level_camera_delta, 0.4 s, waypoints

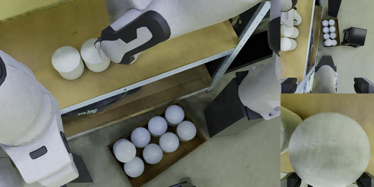R -31 829 401, 7 99 -16, 87 2 50, 75. L -158 503 89, -2 100 2, 47 2 -88, 78. Camera 1409, 0 95 30, 100 0 0

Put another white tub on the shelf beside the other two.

R493507501501500500485 L500500500500500500501
